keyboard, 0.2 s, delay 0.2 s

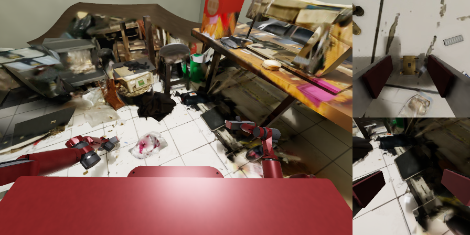R 429 731 528, 1 69 73, 100 0 -1, 92. L -578 1023 475, -21 92 32, 83 -1 56, 52. Base. Camera 1052, 0 79 61, 100 -1 0

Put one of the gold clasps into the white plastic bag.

L> f2 x1
